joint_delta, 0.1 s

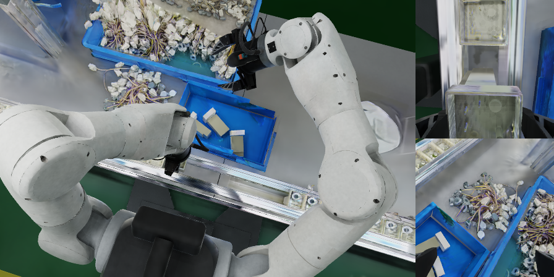R joints -139 69 135 -68 79 -21 68, 475 16 378, -11 66 -74, 78 52 35, 79. L joints 110 90 -117 -128 73 -21 33, 241 70 200, -8 0 -100, 100 0 -8, 51. Camera 100 -56 1114, 24 7 -97, 28 -96 1

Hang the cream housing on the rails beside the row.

R500500500500500500500501 L485501491460479504444487
